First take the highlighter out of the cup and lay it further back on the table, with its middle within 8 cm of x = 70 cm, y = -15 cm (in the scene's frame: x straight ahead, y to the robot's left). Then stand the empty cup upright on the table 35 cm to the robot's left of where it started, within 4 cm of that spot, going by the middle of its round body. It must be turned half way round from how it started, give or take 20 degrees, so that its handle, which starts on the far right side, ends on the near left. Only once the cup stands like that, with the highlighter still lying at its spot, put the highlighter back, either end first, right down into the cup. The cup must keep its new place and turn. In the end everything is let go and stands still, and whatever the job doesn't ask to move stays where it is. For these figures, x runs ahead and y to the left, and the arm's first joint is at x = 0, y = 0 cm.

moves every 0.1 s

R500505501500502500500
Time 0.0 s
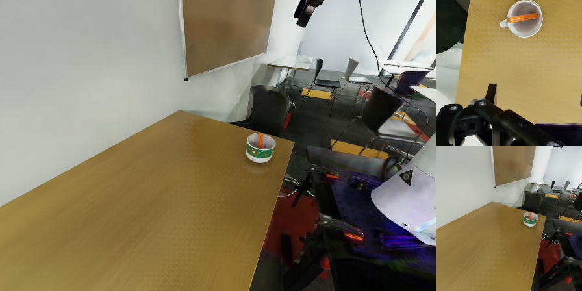C537 R550501378481595523479519404084e669444305

R500510502499505500500
R499523504499512501495
R498533507498517501495
R497550510498525502490
R497562512498531502494
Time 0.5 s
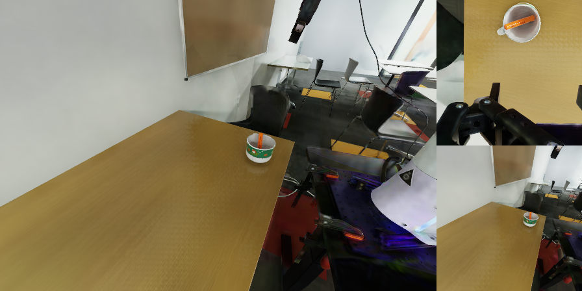C537 R550511380484596523461515409076e665442305

R497571514498536502489
R497576515498538502494
R497577516498539503489
R497577517499539503494
R497577517499539503489
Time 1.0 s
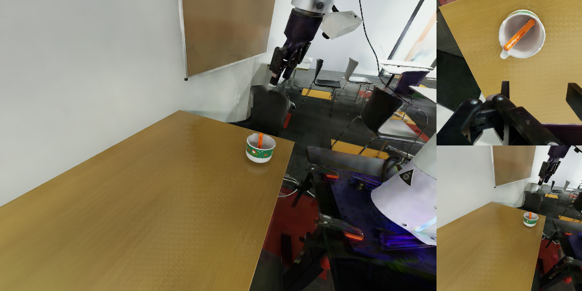C537 R550539384492597524423509437060e649437307

R496577517499539503494
R495578517500539504489
R494579517500540504494
R494578516500539505489
R493578514500538505494
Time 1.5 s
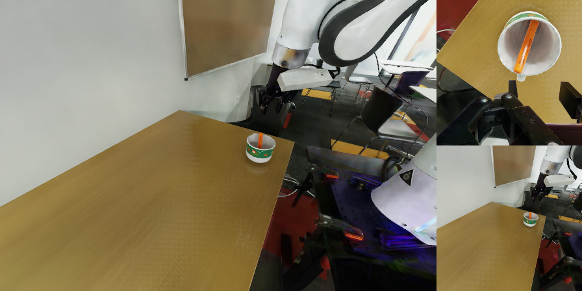C537 R550567389500596526402505482044e627434319

R492568514500533505492
R490559513500529504500
R489544512500522504495
R489533510500517503500
R491519508500511502500
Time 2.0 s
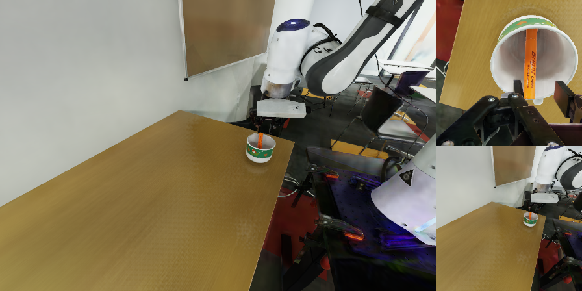C537 R550587392505597525401501513037e612438335

R493509507501506502500
R495502507501503501500
R496499506
R498498505
R498499504
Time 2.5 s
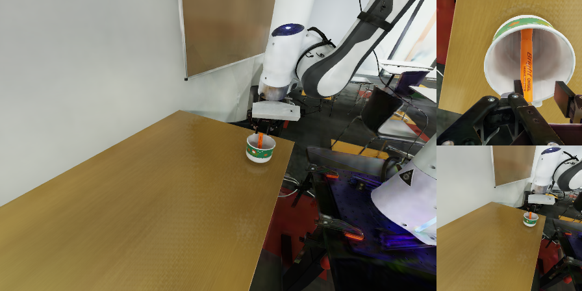C537 R548588393505597525401500517037e610439338

R499499503
R500500502
hold
hold
hold
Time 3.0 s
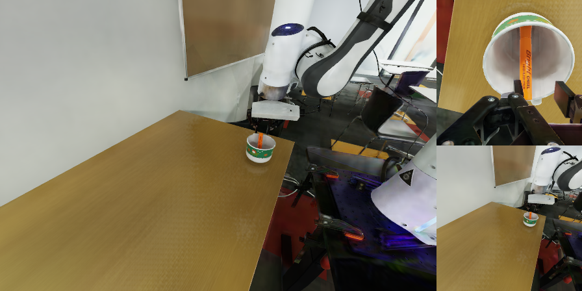C537 R548588393505597526402500517037e610439338

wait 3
R502511500500499500500
R504521499500498500500
R505534501
R503543503
R500542505
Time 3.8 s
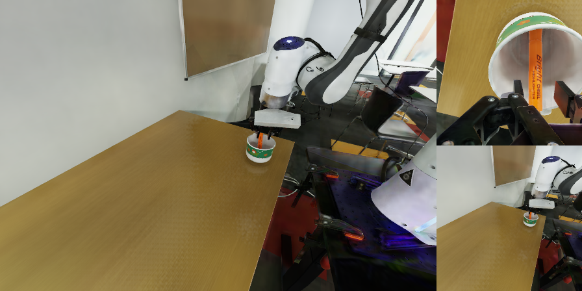C537 R551596394505596527401501516037e606442343

R496538506
R493529505
R492522503
R493515502
R494510500
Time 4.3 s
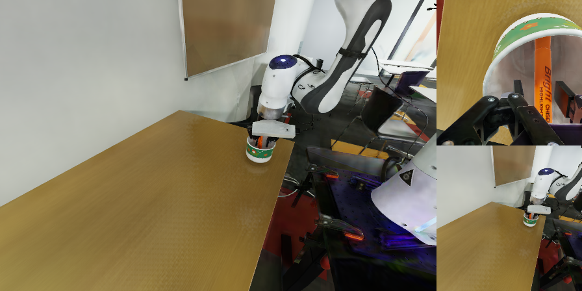C537 R551606396505597526401501516037e600448351

R494505499
R495502498
R495500498
R495499498
R496499497500499501463
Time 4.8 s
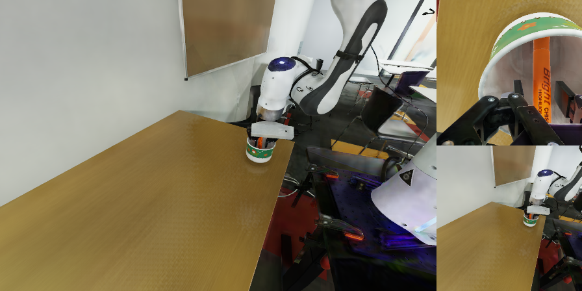C537 R551607397505597526401501516036e599449352

R497500497500499501463
R498500498500499501466
R499500499500500501475
R501500499500500500482
R501500499500500500482
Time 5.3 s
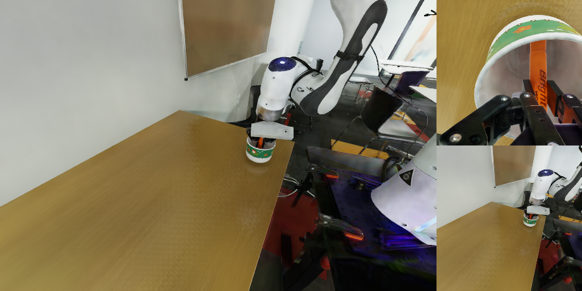C537 R550607396504597526401500515018e598449352

R501500499500500500482
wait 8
R501490501
R501480503
R502461507
R503442510499500500490
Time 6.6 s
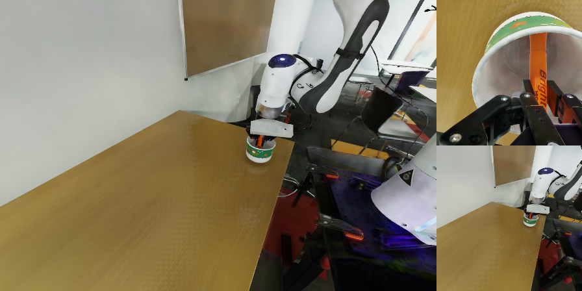C537 R549604397503597525401499516018e600447350

R503432511495500500490
R506440507495499499490
R505438505490499499490
R493450501486500500490
R478458499482500501490
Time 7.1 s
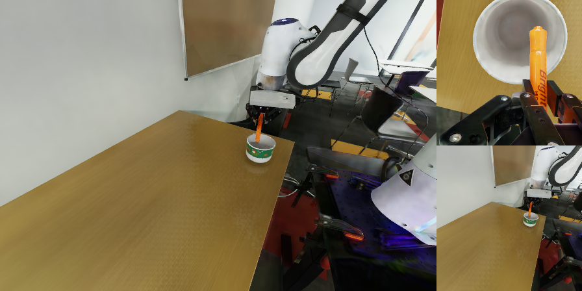C537 R546584401501599516402498519018e609440341

R455476499480501502490
R436493499479502503490
R421509499478503504490
R412522499476504504490
R406529500475505505490
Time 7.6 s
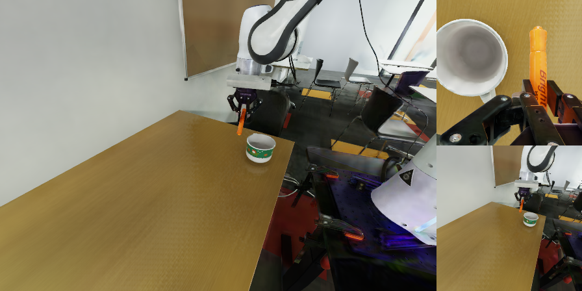C537 R525581401497600495403499524018e603446347

R403530500474505506490
R401528501474505507490
R400526501475505508490
R404529501476504508490
R409533500477504508490
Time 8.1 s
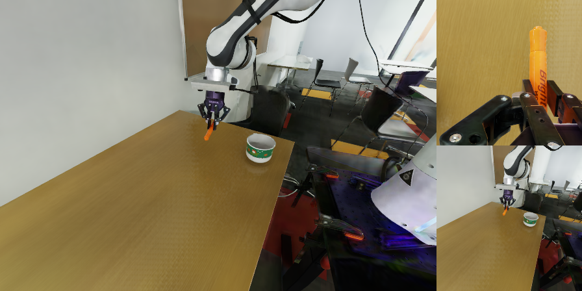C537 R495592401490595472405500532018e587466364

R423544500480504508490
R436553500483504507490
R454554500486503506490
R467550500489502505490
R477537500492501504490
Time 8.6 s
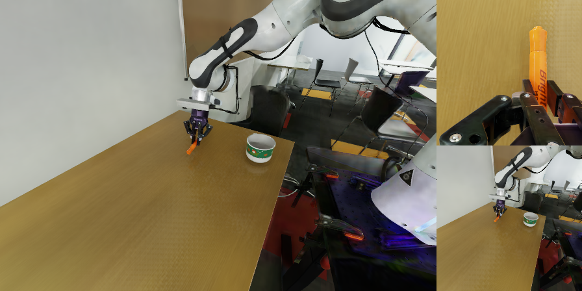C537 R479612401486591461407501536018e576490372

R483525501493500504490
R486513501494499504490
R488507500495499504490
R490502499495499504490
R492501498495499503490
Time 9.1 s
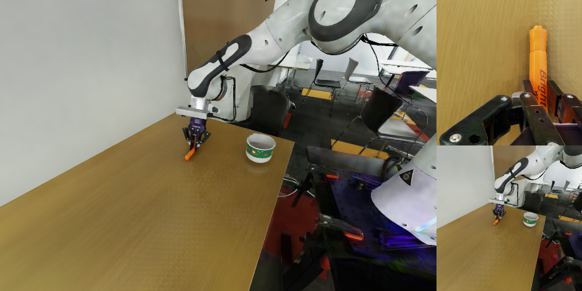C537 R477620402485590459407500536018e574499373

R493500498495499503490
R494500497495499503490
R494499497496500503490
R495499497496500503490
R495499497496500503490
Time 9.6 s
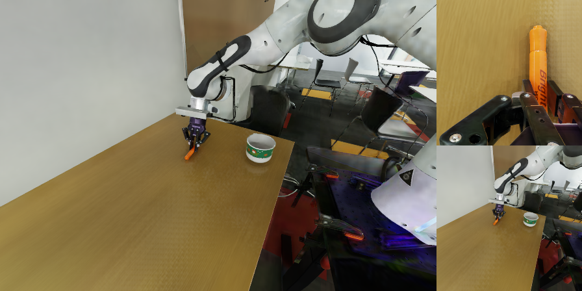C537 R476620402485590459407500536018e573500373

R495499497496500503490
R496499498496500502490
R497498499497499501490
R498498500
R499498500
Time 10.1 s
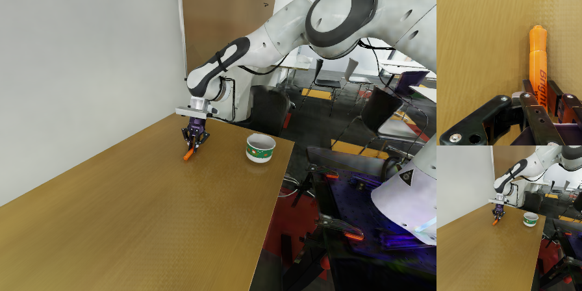C537 R475620401483588456406500535018e573502373

R499498500
hold
R500498499
hold
hold
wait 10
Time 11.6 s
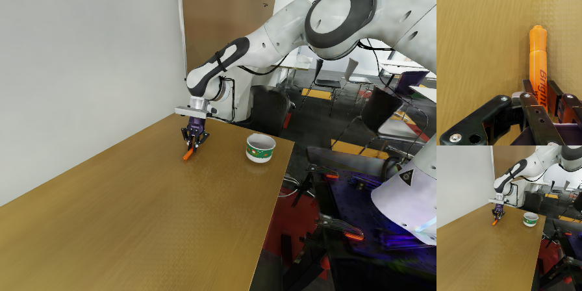C537 R475620401483588456406500535018e573502373

R501499500500501500522
R501498500500501500522
R503488505501501500522
R505478509501501500515
R508457509505500497507
